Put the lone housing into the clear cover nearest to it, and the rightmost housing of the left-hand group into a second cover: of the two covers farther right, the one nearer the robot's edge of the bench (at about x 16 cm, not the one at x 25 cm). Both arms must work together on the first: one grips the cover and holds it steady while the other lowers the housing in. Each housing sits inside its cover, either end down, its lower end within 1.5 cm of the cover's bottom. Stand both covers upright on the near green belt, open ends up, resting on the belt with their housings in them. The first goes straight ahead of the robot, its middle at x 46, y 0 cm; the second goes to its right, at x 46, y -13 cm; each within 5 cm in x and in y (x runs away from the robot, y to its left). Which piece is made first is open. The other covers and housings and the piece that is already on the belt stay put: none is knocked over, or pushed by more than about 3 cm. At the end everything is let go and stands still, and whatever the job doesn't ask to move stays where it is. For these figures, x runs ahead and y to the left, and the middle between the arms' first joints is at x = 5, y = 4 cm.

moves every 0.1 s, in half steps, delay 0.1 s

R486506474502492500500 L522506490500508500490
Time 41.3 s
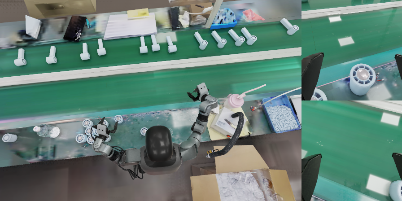C572 R565741346461561569589506546082e568733279 L432742297527529592596496473082e451753234

R472512448502484502500 L544512480500516502490
R464506438506480502500 L558512476500522504495
R460500438508478504500 L558508478502526506500e514494456
R456502434508474504500e520524442 L558510480502530504500e508488452
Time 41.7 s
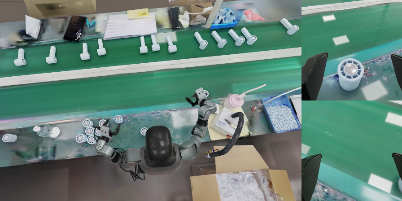C572 R562745337456562565585506552082e569737274 L439745294534530589594495466073e454753231

R454504430508472506500e520520436 L560508480502534504500
R464498452508480506500 L542502490504524502500
R464498454508482506500 L536506488502520502500
R464506444506480504500 L540508484502522502500e504486468
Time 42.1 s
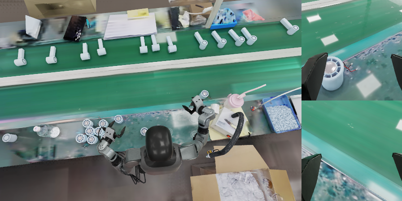C572 R555747326446559560577506563082e571741264 L447747291547531583588497452073e455751224

R460512430506476502500e506516436 L546512480502526504500e502480460
R472504452506482502500e512504452 L534504488504518502500
R468502452506480504500 L530502492504516502500
R466508446506478504500 L532508488502516502500
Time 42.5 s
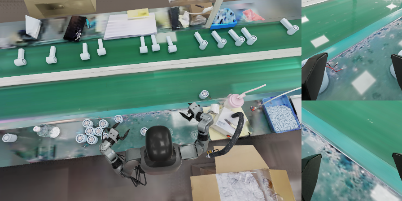C572 R549749316438557554568505573082e571744253 L454749288557532576581498441073e456749219

R464514436506478504500 L536510484500518502500e498480470
R464512434508476502500e498500430 L538512482500520502500e494476466
R462512432508474502500e500492424 L542510484502522502500
R470506450506480502500 L530506492504514500500
